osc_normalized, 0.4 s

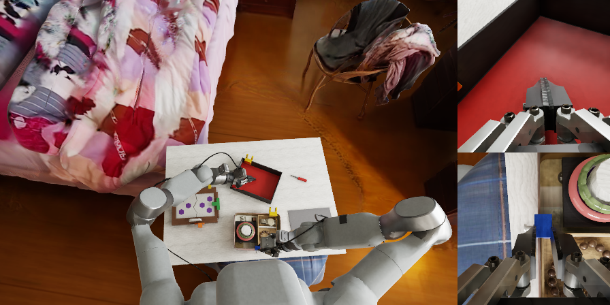R 233 -85 80, 5 49 -87, 100 -10 0, 16. L 557 -99 42, 11 -80 -59, -99 -12 -1, 0. Camera 49 49 1391, 44 -2 -90, -6 -100 -1

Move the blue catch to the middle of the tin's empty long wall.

[0.002, -0.001, -0.030, 0.000, 0.000, 0.000, 0.72, -0.001, 0.004, 0.004, -0.002, 0.002, -0.009, 1.00]
